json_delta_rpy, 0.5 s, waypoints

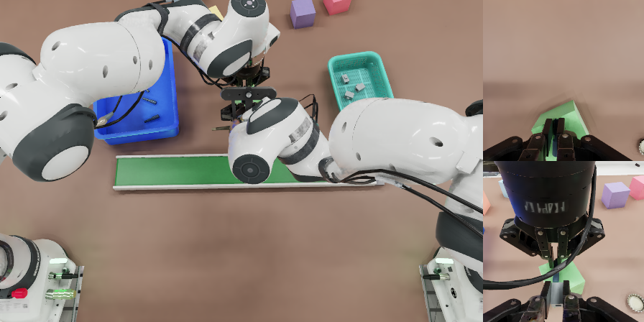R 406 0 112, 74 2 -67, 2 -100 -1, 15. L 480 9 71, 6 3 -100, 3 -100 -3, 8. Camera -86 0 1038, 34 2 -94, 0 -100 -2

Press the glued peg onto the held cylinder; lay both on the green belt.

{"right": {"position": {"x": 34.9, "y": 6.9, "z": -14.2}, "rotation": {"roll": -0.2, "pitch": 0.3, "yaw": -0.4}, "grip": 0.01}, "left": {"position": {"x": -0.7, "y": -1.6, "z": -5.0}, "rotation": {"roll": -1.6, "pitch": 0.2, "yaw": -0.6}, "grip": 0.00}}
